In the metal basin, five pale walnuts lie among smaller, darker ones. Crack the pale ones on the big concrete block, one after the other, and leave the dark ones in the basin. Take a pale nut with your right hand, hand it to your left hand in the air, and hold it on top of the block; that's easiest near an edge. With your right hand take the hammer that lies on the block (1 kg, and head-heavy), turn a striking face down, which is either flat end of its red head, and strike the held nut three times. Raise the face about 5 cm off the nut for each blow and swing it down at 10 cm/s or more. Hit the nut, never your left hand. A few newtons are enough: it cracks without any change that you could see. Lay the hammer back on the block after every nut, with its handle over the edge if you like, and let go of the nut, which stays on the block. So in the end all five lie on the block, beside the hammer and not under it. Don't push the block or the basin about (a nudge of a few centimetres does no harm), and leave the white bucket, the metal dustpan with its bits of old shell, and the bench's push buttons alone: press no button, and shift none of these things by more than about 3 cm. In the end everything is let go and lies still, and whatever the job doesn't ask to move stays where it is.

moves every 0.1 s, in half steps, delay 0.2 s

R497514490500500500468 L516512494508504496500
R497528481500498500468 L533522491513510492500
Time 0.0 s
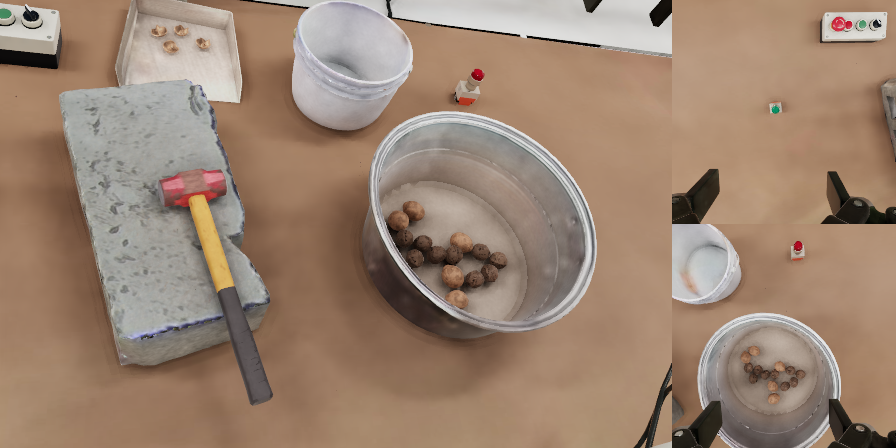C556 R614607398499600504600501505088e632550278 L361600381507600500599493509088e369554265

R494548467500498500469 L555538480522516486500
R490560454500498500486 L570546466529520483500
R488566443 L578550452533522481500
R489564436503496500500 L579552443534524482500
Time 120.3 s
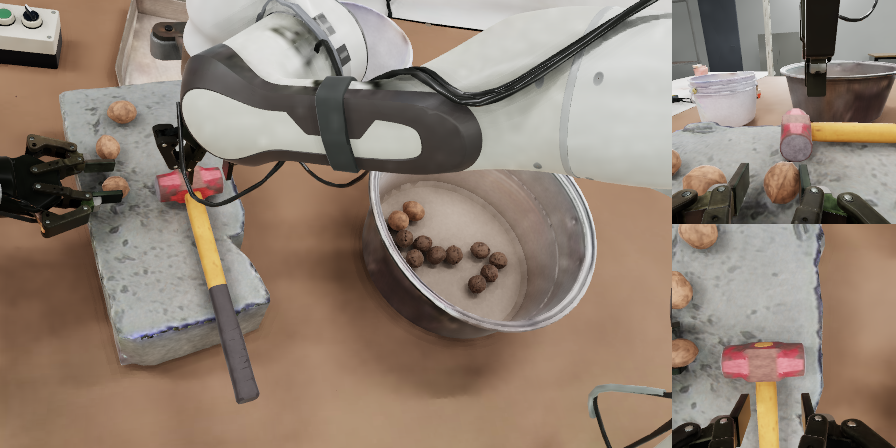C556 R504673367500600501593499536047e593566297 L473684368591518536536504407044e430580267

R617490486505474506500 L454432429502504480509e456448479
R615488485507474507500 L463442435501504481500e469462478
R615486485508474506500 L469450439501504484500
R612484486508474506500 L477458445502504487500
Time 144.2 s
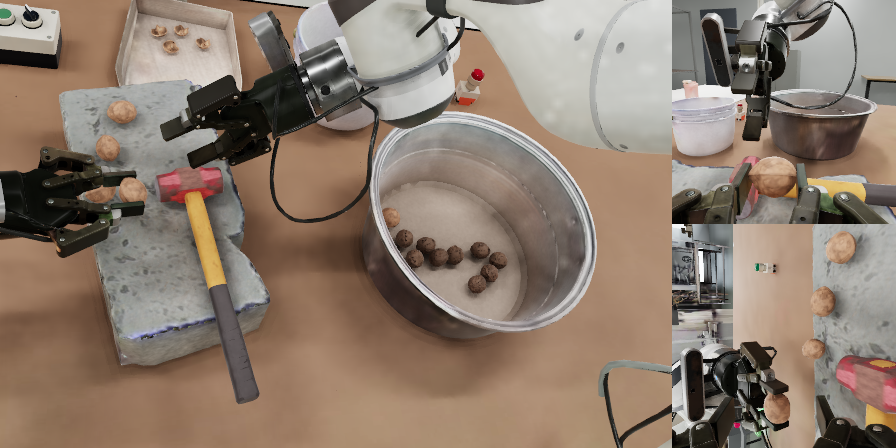C556 R490663366419551470546586520071e600565303 L483671353593512535536497407040e421567255

R525520478512506452500 L508568489505500511490
R525522478513506450500 L507562497504500508490
R524522480511506449500 L503558502505500506490
R523520482512506452500 L503552507505500503490
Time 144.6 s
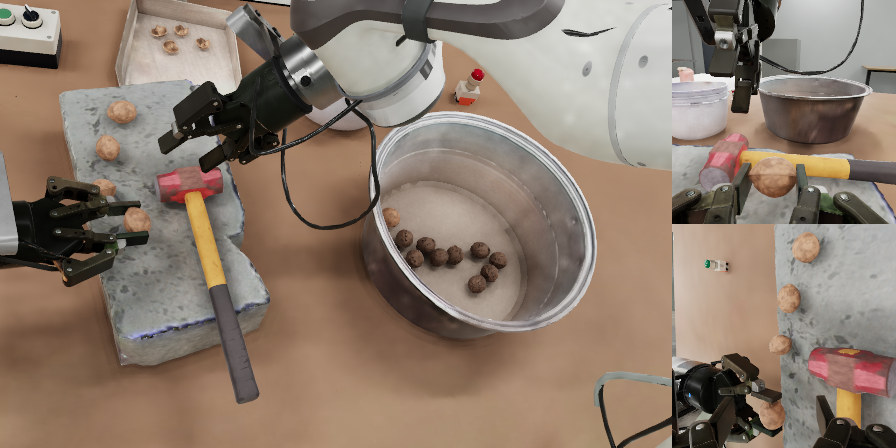C556 R493666365435573477568569527071e600563297 L485678348592517535536497407040e424569254

R519520487512506452500 L502546511506500502490
R517522490512506452500 L502538514507502500490
R516522491513508450500 L501536516507502500490
R513526492513508450500 L502534518507502500490
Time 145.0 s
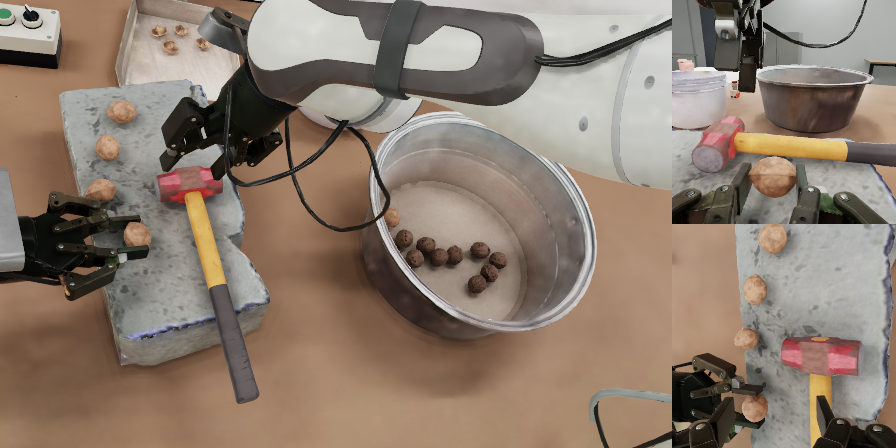C556 R496669363457589485583545532071e598562293 L485684347591519536537497407040e427572253

R512532494512506448500 L503534519506502499490
R510538497512506448500 L503532519506502499490
R509542501513506446500 L503534519506502499490
R509560501508506461500 L503530519506502499490
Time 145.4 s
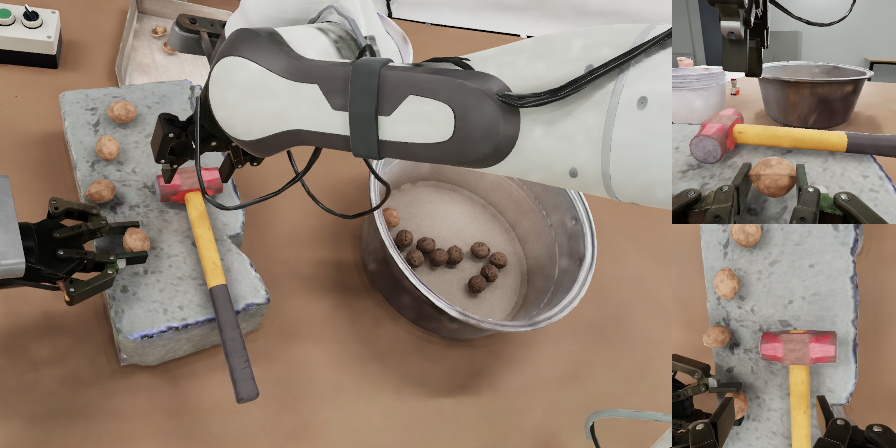C556 R498670361480598495592520535071e595563290 L485686346591519536537497407040e429574254

R509570501503506475500 L505526518506502499490
R515574503498506486500 L505522518506502499490
R518556505497508490500 L505518518506502499490
R514546505497508493500 L503516517506502499490
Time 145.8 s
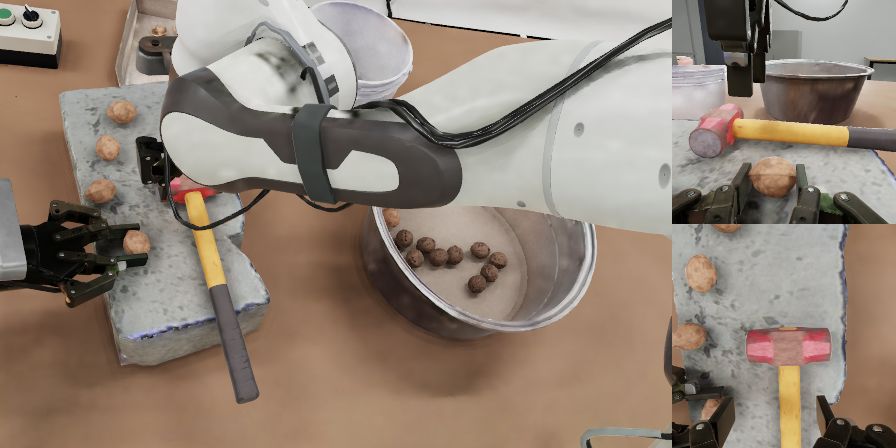C556 R498676360497600501594503535071e588567290 L485688347591519536537498407040e430575255

R509540501498506496500 L503518517506502499490
R507540500498506496500 L501518516
R508540499497506498500 L502516511
R507540497497506498500 L500514507
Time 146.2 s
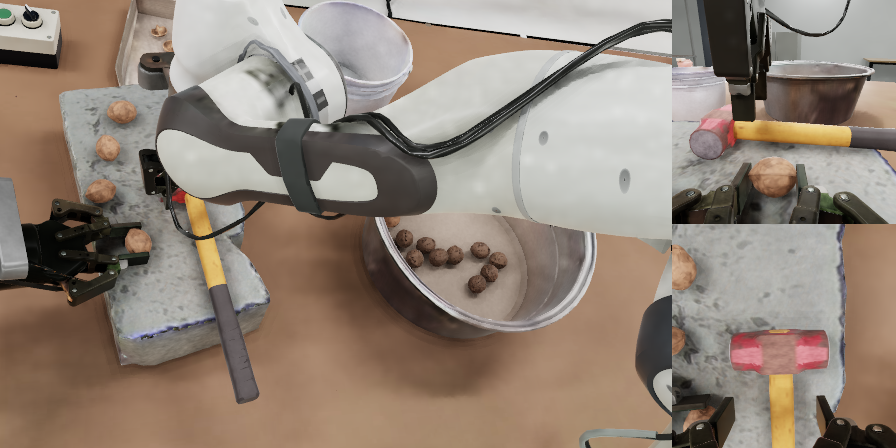C556 R499682361499600501594500535071e586569291 L485688348592518535536499407040e431576256

R508540496497506498500 L500514507
R509540494497506498500 L500514507
R509540491496506499500 L500514507
R509534491494506498500 L500514507
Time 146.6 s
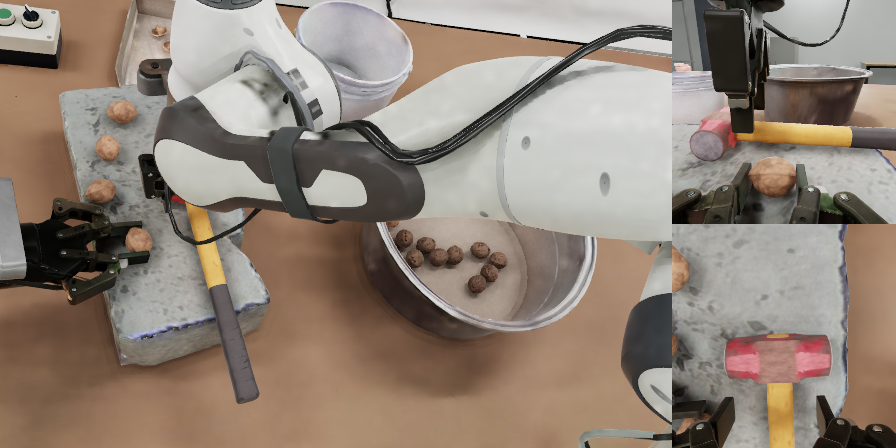C556 R499685362500600502594500535071e585570291 L485688348592516535535499406040e432578257

R508528489494506498500 L500514507
R508524489494506498500 L500514507
R507520490496506499500 L500514507
R505520489494506501500 L500514507
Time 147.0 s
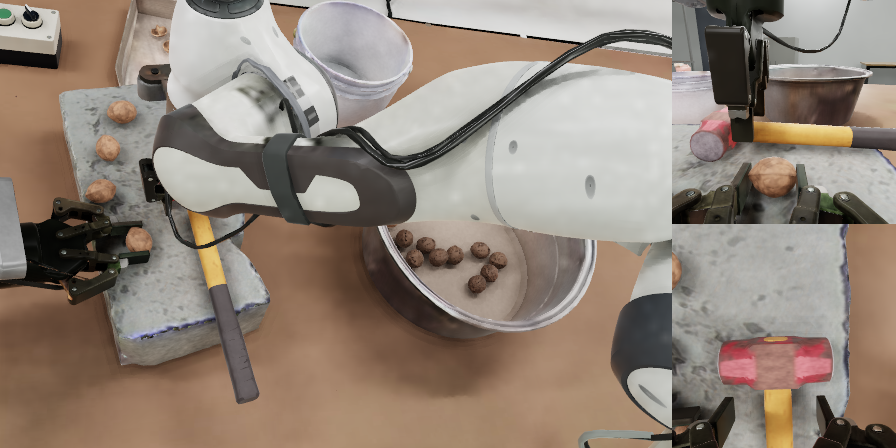C556 R500687362500600502594499535071e584571291 L485688348592516535535499406040e432578257

R508520489494506498500 L500514507
R507518490494506501500 L500514507
R505514493494504501500 L499514504
R502506494 L499514504
R498500496 L499514504
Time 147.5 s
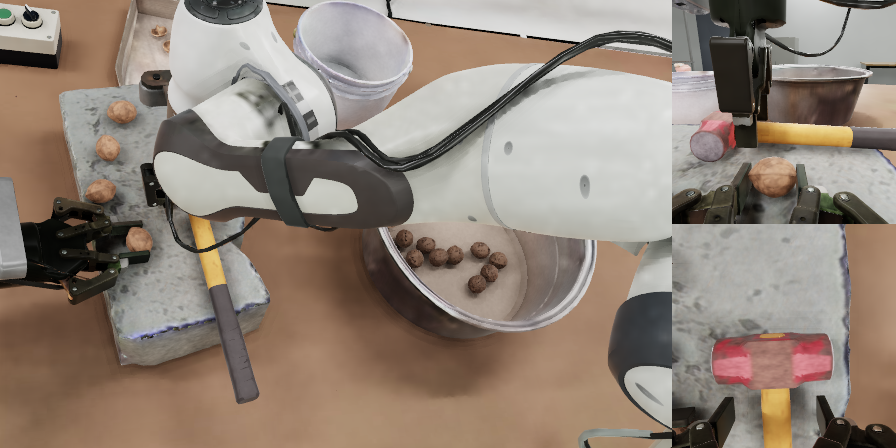C556 R500689362501600501594499534071e583571292 L485688348592516535535499406040e432578257

R498498496 L499514504
R497496498 L499514504
R497496498 L499514504
R498496499 L499514504
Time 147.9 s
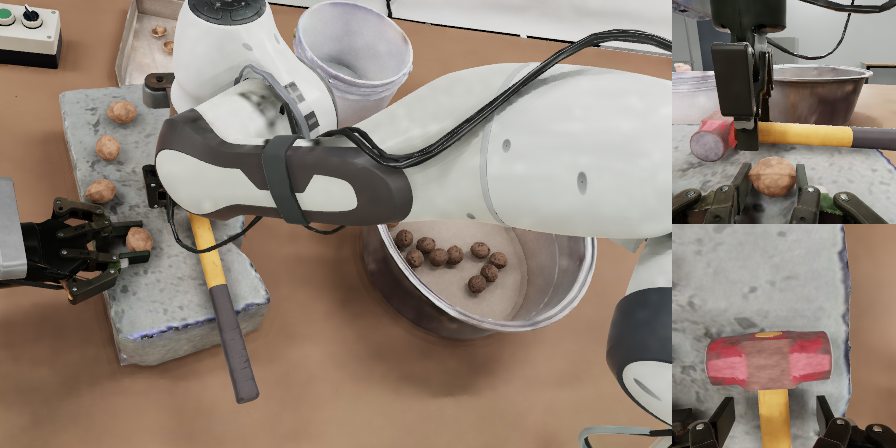C556 R501690361500600499595500532071e584571292 L485689348592516535535499406040e432578257

L499514504
L499514504
L499514504
L499514504
L499514504
R500498500500500500460 L499514504
R500498500500500500460 L499514504
R500498500500500500460 L499514504
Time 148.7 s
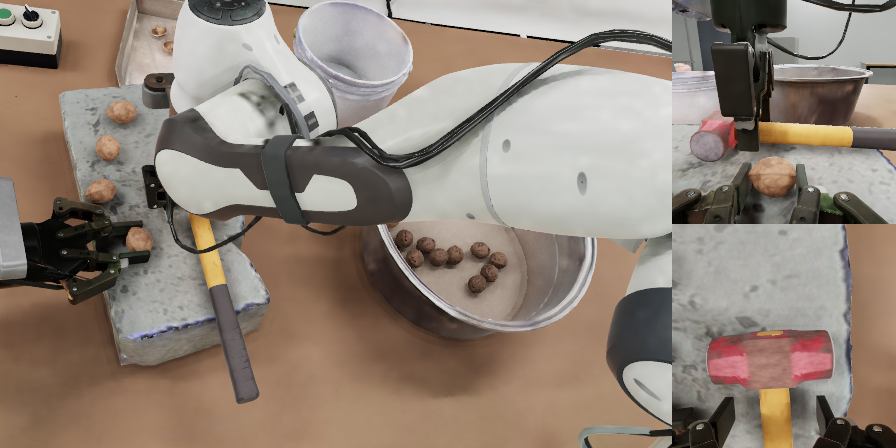C556 R500690361500600499595500532070e584571292 L485689348592516535535499406040e432578257

R500498500500500500460 L499514504
R500498500500500500464 L499514504
R500498500500500500473 L499514504
R500498500500500500476 L499514504
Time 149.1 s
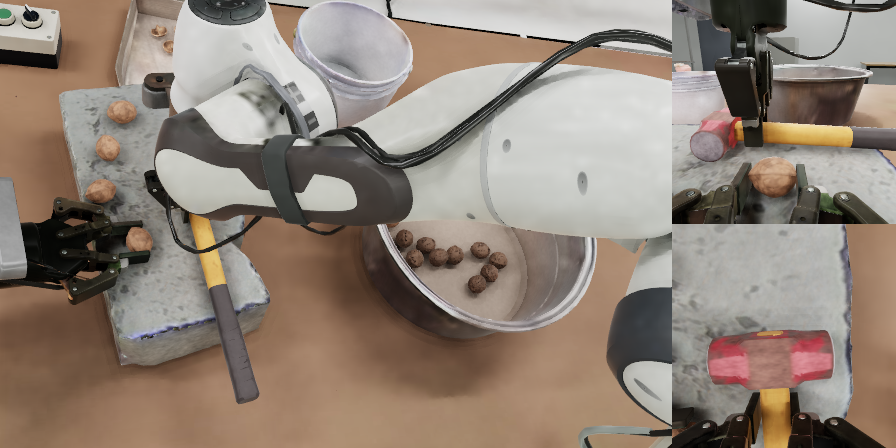C556 R500690361500600499595500532026e584571292 L485689348592516535535499406040e432578257

R500498500500500500476 L499514504
R498472496500500500476 L499514504
R497448493 L499514504
R493434485495498514490 L499514504
R488422479489498529490 L499514504
R483418471486498544490 L499514504
R489420468484500550490 L499514504
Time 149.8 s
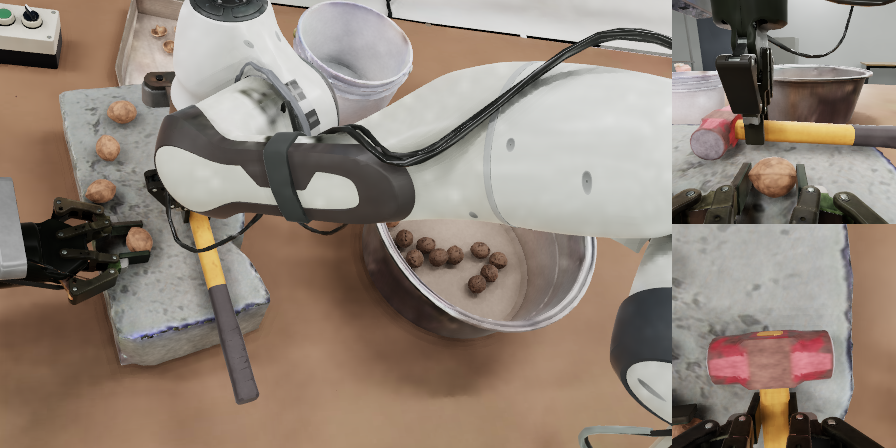C556 R500688360498600498595503532025e585570292 L485689348592516535535499406040e432578257

R495424465485500553490 L499514504
R496426463485500553490 L499514504
R493428461485500553490 L499514504
R490428462485500553490 L499514504
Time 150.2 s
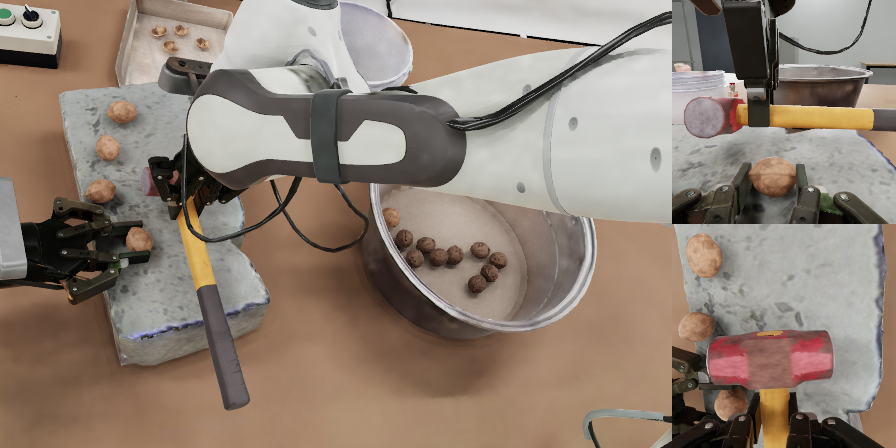C556 R496682356474596488591528531025e592565292 L485689348592516535535499406040e432578257

R488426462487500554490 L499514504
R486426464487500554490 L499514504
R487424466487500554490 L499514504
R485422465485500553490 L499514504
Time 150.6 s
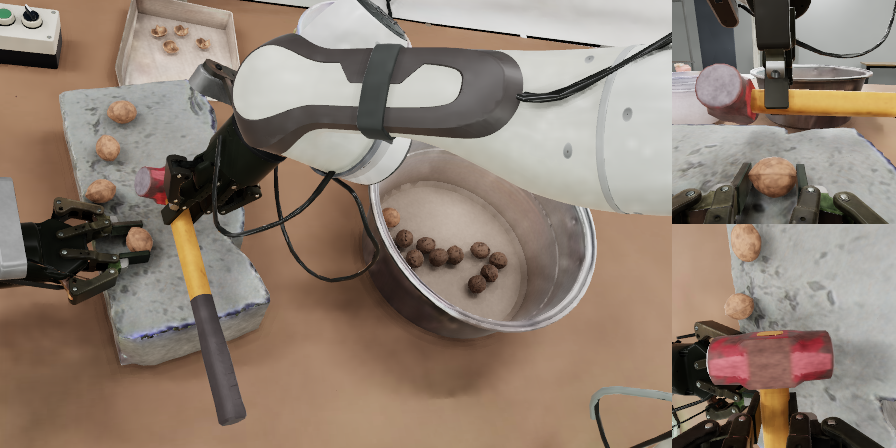C556 R494677350450584478579555527025e599561293 L485689348592516535535499406040e432578257

R485420462482500553490 L499514504
R484416460481500555490 L499514504
R483414459481498555490 L499514504
R483412459482498558490 L499514504
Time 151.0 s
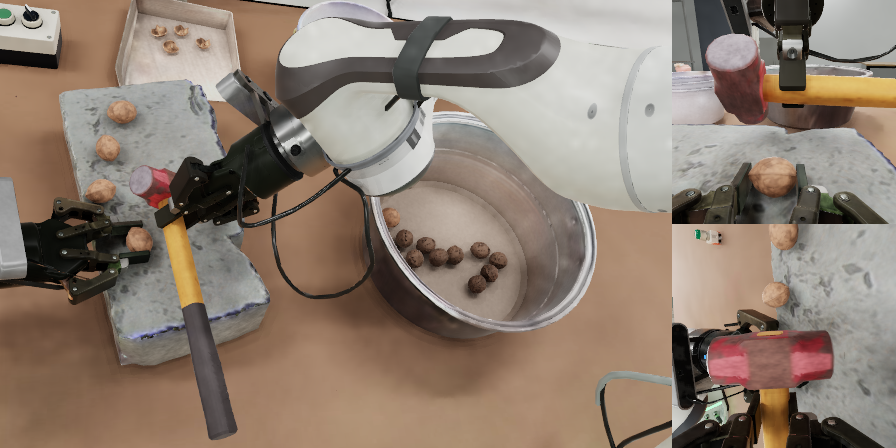C556 R492673346430566473563575522025e602560293 L485689348592516535535499406040e432578257

R481410460482498558490 L499514504
R479412461482498558490 L499514504
R476426468485498543490 L499514504
R473442476489500529490 L499514504
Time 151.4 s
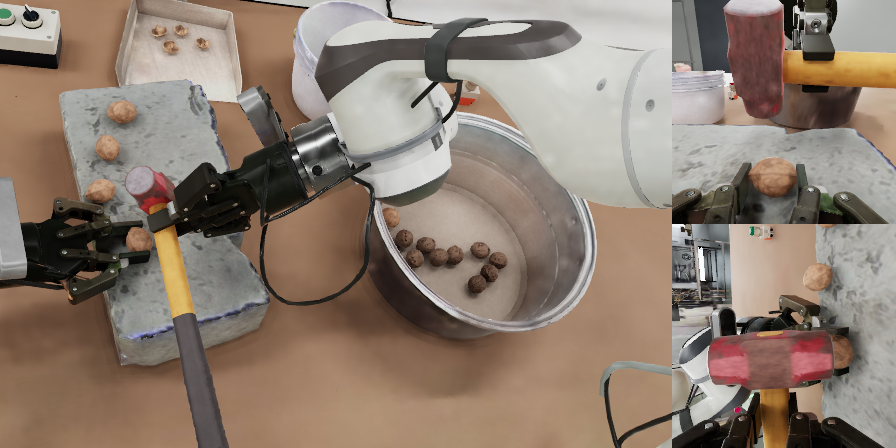C556 R489667340416543467540590515025e604560295 L485689348592516535535499406040e432578257

R470454484492500519490 L499514504
R467458484493500517490 L499514504
R469460485494498515490 L499514504
R469462488494498515490 L499514504
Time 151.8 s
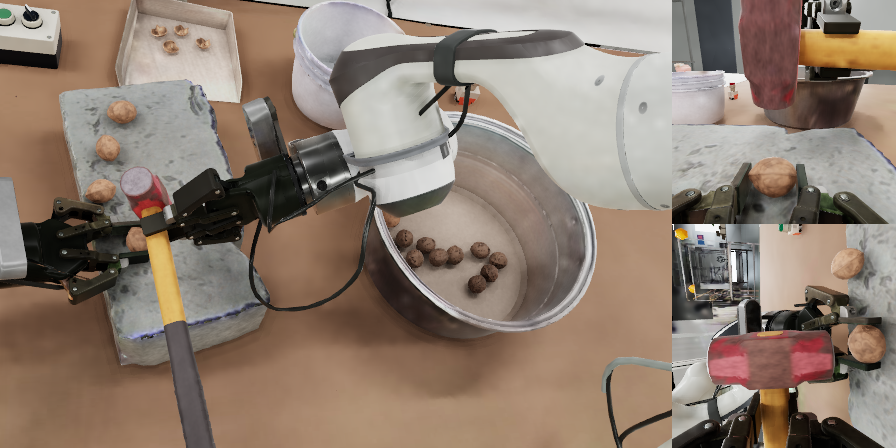C556 R487664337411532466530595511025e604560296 L485689348592516535535499406040e432578257

R468462490492498514490 L499514504
R470460494494498513490 L499514504
R474458499494498513490 L499514504
R474456502495498511490 L499514504
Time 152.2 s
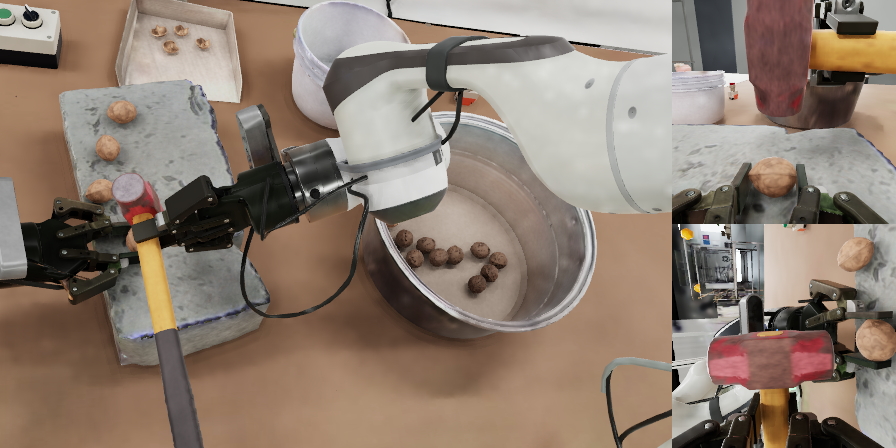C556 R485665335411530466528595511025e603561296 L485689348592516535535499406040e432578257

R476456503495500511490 L499514504
R478456504495500511490 L499514504
R479458502495498511490 L499514504
R482462502496498509490 L499514504
R489474502498500506490 L499514504
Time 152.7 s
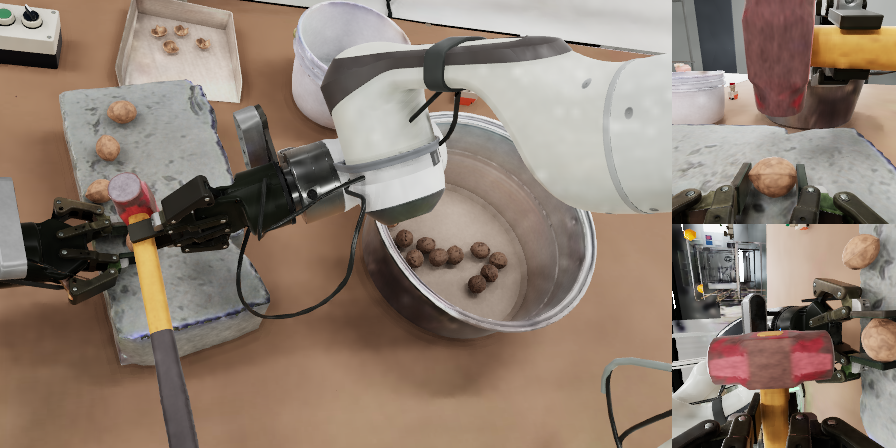C556 R484663334410528466526596510025e603561296 L485689348592516535535499406040e432578257

R495488504 L498514506
L498514506
R503500500 L499514504
R504502498 L499514504
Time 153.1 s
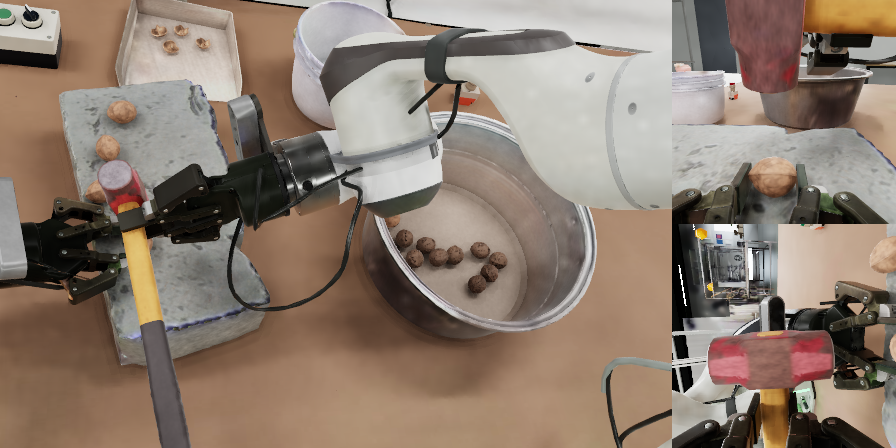C556 R482659335410524465523597510025e603561296 L485689348592516535535499406040e432578257

R502502497 L499514504
R502502497 L498514506
R502502497 L498514506
R504502498 L499514504
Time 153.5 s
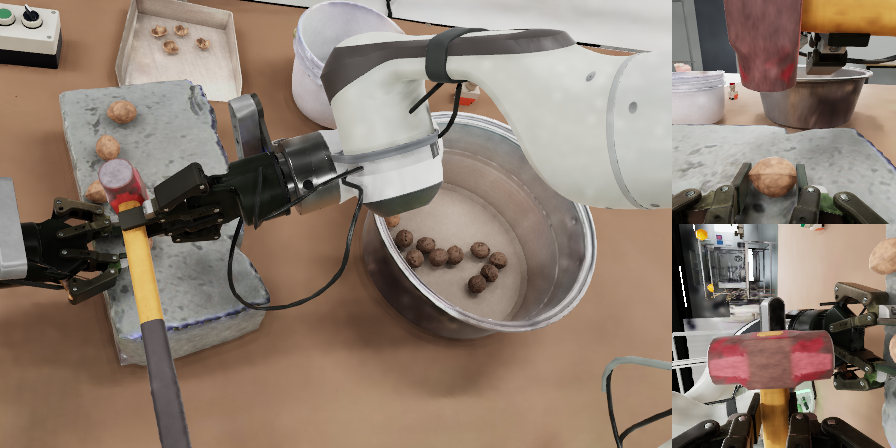C556 R482659335409524465523597509025e603561297 L485689348592516535535499406040e432578257

R504502498 L499514504
R504502498 L499514504
L498514506
L499514504
L499514504
L499514504
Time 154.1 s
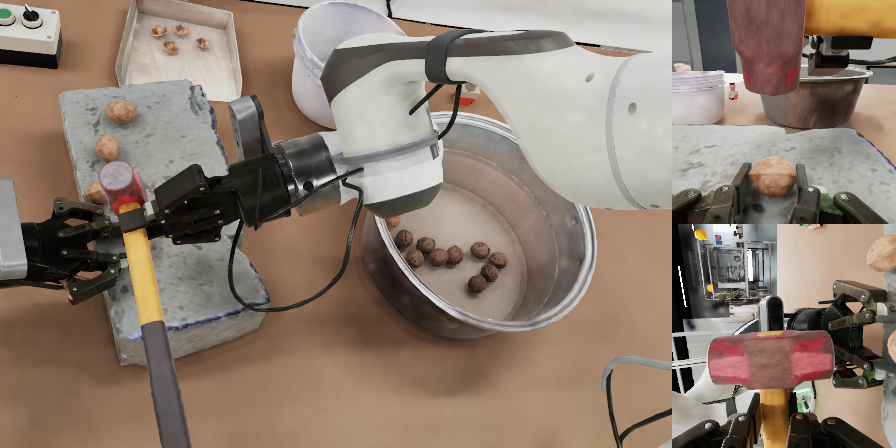C556 R482660335410525465523597509025e603561297 L485689348592516535535499406040e432578257

L498514506
R503528500 L498514506
R504558498 L499514504
R506584499 L498514506
R506604499 L499514504
R513608502 L498514506
R521606505 L499514504
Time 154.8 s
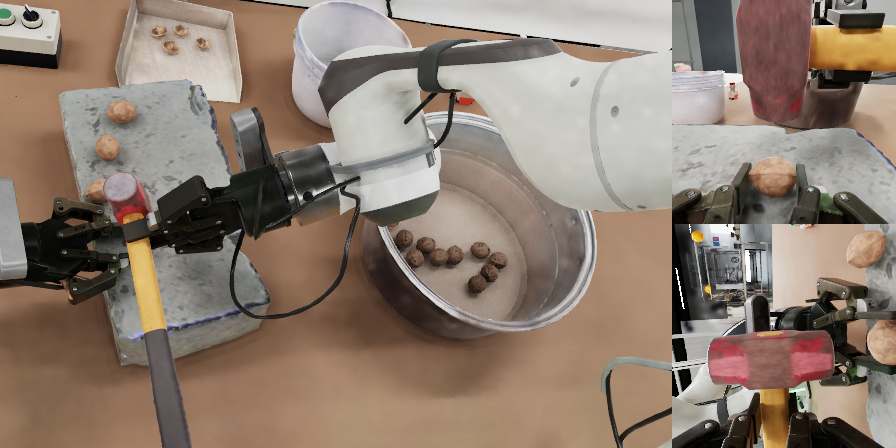C556 R483666334410525466524597508025e601562298 L485689348592516535535499406040e432578257

R508528506 L499514504
R497470508 L499514504
R490438508503500495490 L498514506
R485406504503500495490 L498514506
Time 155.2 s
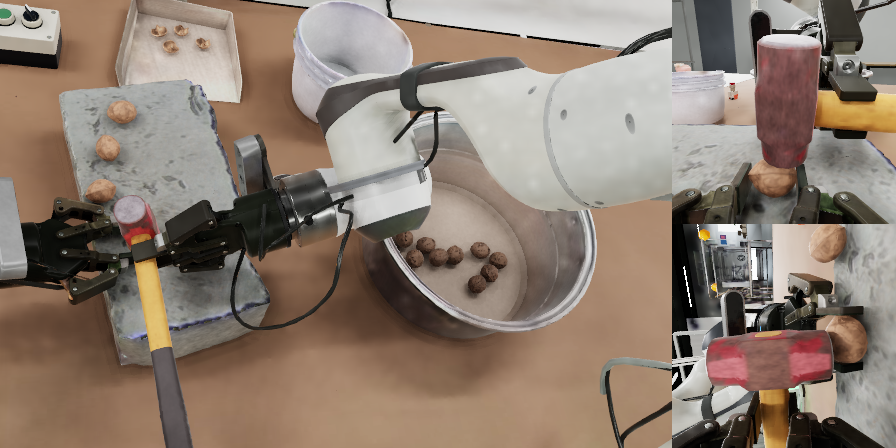C556 R485674334409522465520598507025e598566303 L485689348592516535535499406040e432578257

R487406498503498495490 L498514506
R492422494505496493490 L498514506
R500488490505496493490 L499514504
R505548489503494492490 L499514504
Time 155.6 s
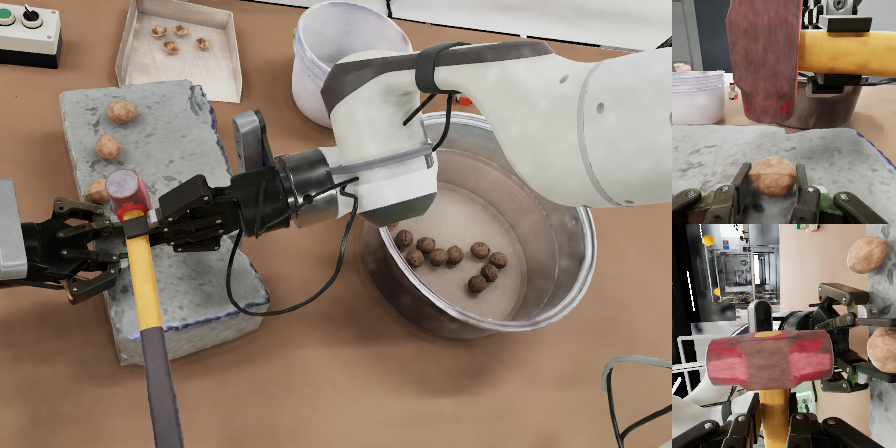C556 R482663336408521466520598506025e601563300 L485689348592516535535499406040e432578257

R512594489503494492490 L499514504
R514620490503494492490 L499514504
R519624497506496495490 L499514504
R526616501504496498490 L498514506
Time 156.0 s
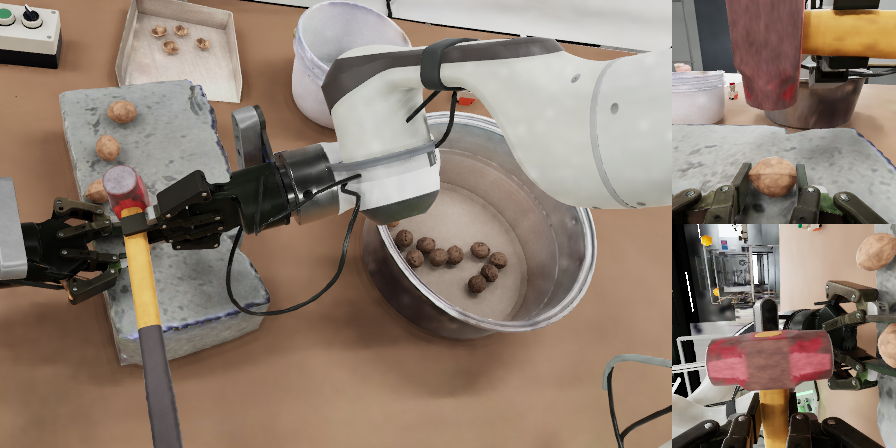C556 R483664335409522466521598506025e601563299 L485689348592516535535499406040e432578257

R509532504 L498514506
R498468506 L498514506
R489436505505500493490 L499514504
R486408502505498493490 L499514504
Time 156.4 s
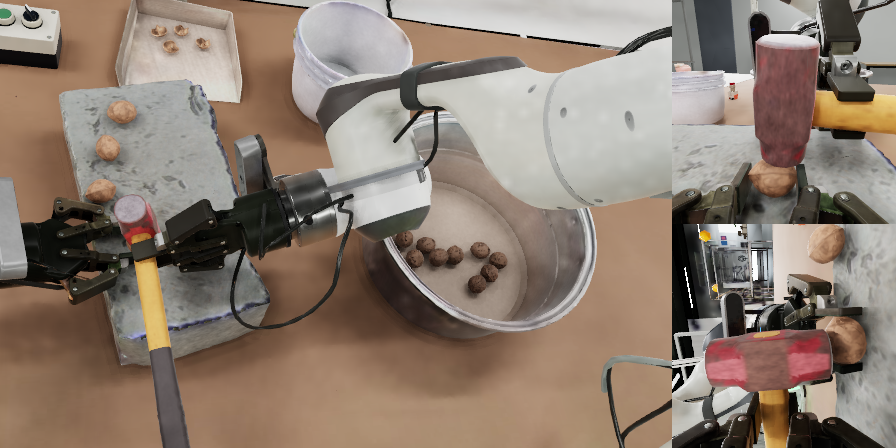C556 R485674334409521465520598506025e598566304 L485689348592516535535499406040e432578257

R488408496506498495490 L499514504
R491424491506496495490 L498514506
R501490488506494492490 L498514506
R506550487504494491490 L499514504
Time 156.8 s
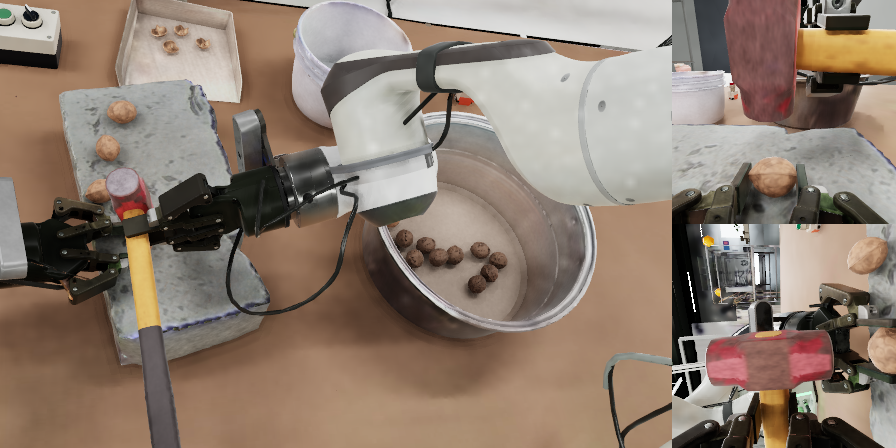C556 R482662336408520467519598506025e601563300 L485689348592516535535499406040e432578257

R512596486504494491490 L498514506
R514620488503494492490 L498514506
R521624495505494493490 L498514506
R526618501505496496490 L498514506
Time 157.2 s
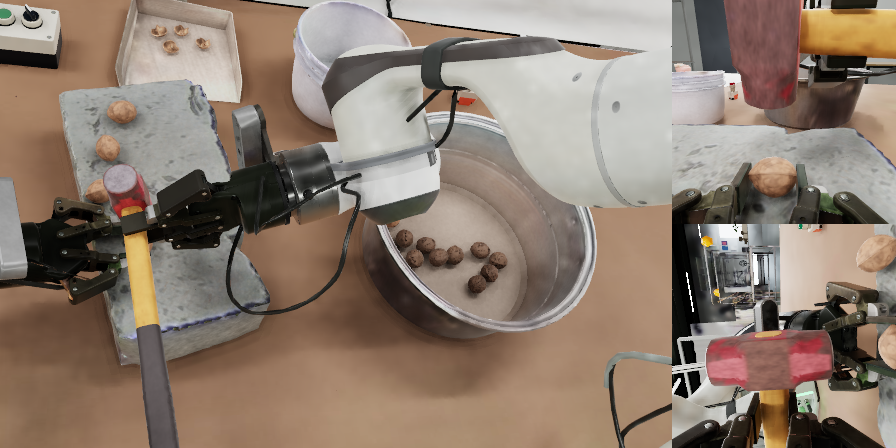C556 R483664335408522466521598506025e602563300 L485689348592516535535499406040e432578257

R511534505504496501490 L498514506
R498468506 L498514506
R497444508505500493490 L498514506
R499422509505498493490 L498514506
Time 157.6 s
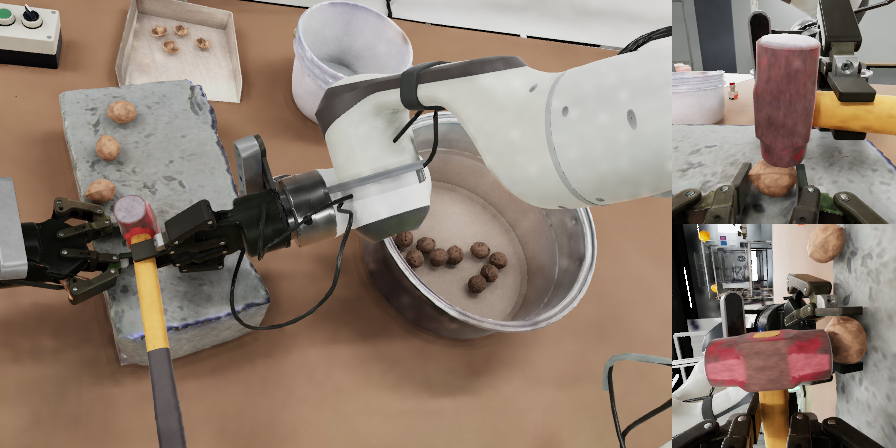C556 R485674334409521465520598506025e599566304 L485689348592516535535500406040e432578257

R508422513508498486490 L498514506
R517434517510496478490 L498514506
R526466523515494464490 L498514506
R527492524517494455490 L498514506
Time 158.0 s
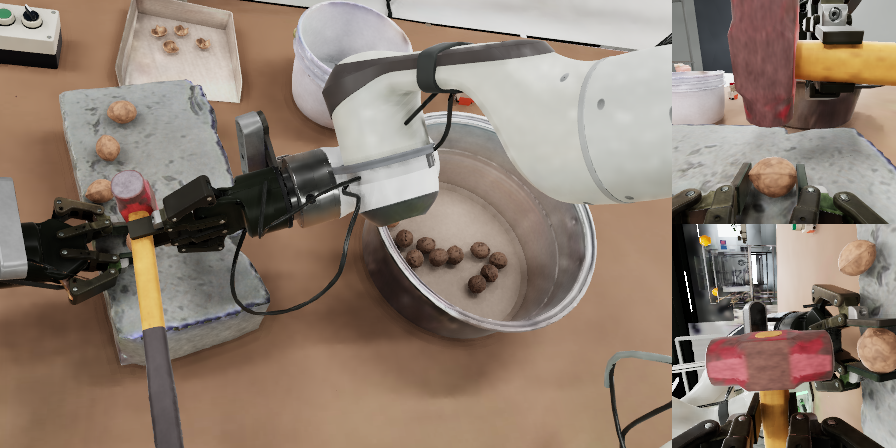C556 R484665337409523466522597507025e602563300 L485689348592516535535500406040e432578257

R524510529520496451490 L498514506
R518520530521496449490 L498514506
R514522532522496447490 L498514506
R510520534524498448490 L498514506
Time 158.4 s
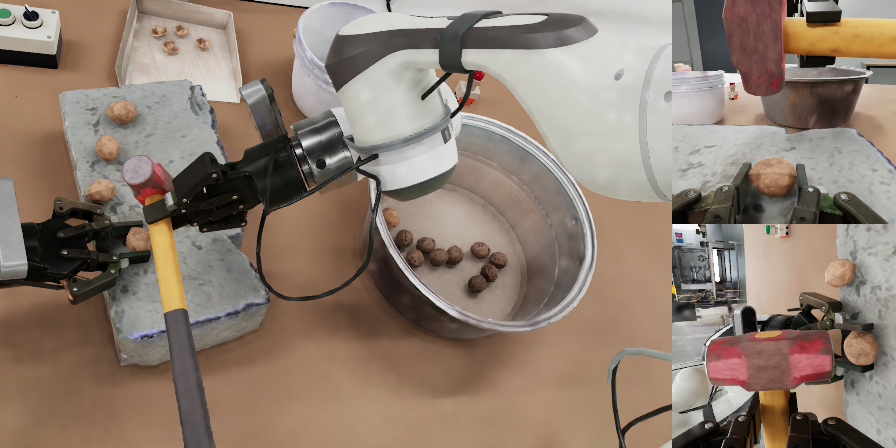C556 R489663340416543467541590513025e606559295 L485689348592516535535500406040e432578257

R510516541524498448490 L498514506
R510512546524498451490 L498514506
R510510548526500452490 L498514506
R508510555526500452490 L498514506
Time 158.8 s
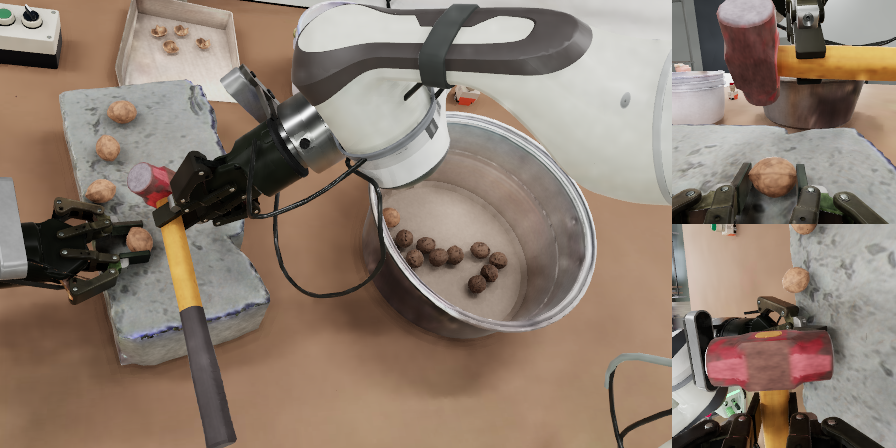C556 R492668343432566469564575520025e606558293 L485689348592516535535500406040e432578257

R507510556529500452490 L498514506
R503512558529498452490 L498514506
R499514560528498453490 L498514506
R496518561528496453490 L498514506
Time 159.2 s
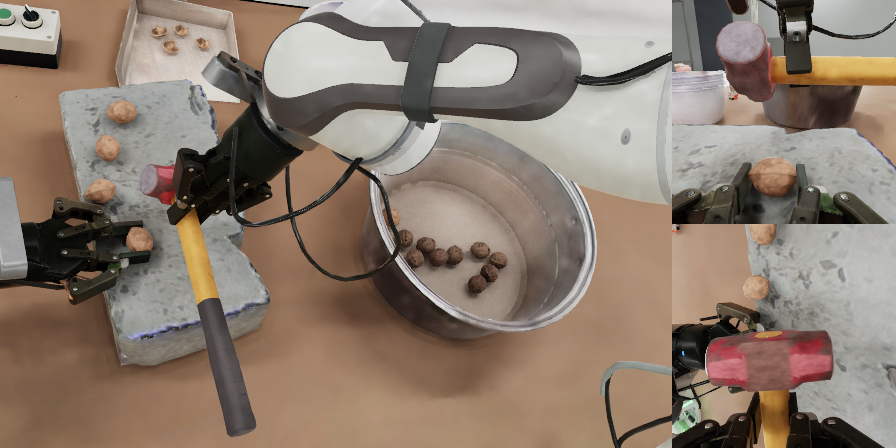C556 R497670347452584475580554526025e604559292 L485689348592516535535500406040e432578257

R495522563526496452490 L498514506
R494524564526494452490 L498514506
R490526564527494451490 L498514506
R488528562529494452490 L498514506
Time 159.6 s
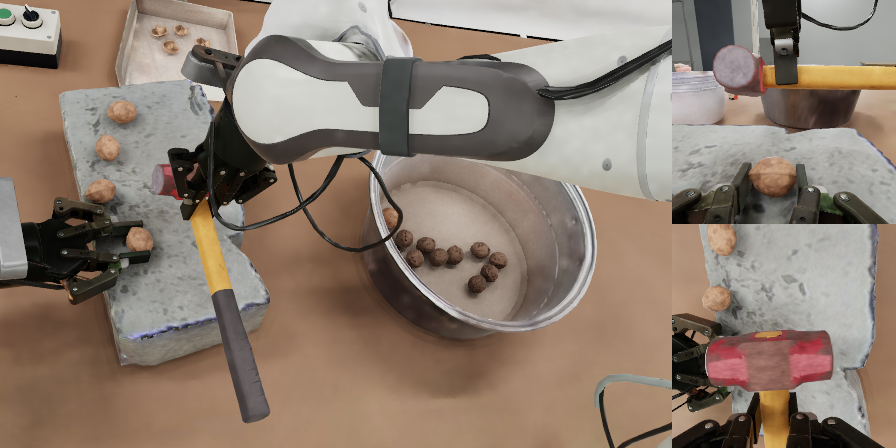C556 R501673351475595482591530530025e600560292 L485689348592516535535500406040e432578257

R485540560525494464490 L498514506
R483546556522494476490 L498514506
R485546553519492484490 L498514506
R490542546515492489490 L498514506
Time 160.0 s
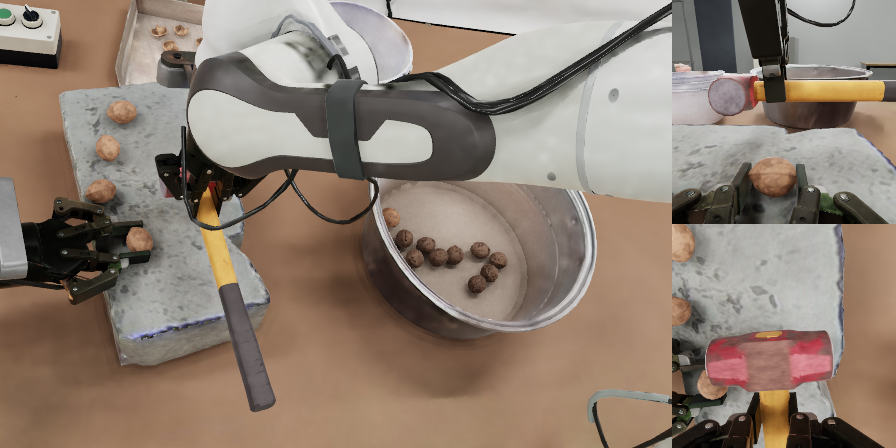C556 R502678355496599488595508531025e593565295 L485689348592516535535500406040e432578257

R489532541516492491490 L498514506
R485522536515492496490 L498514506
R482516533517492497490 L498514506
R480514535517492497490 L498514506
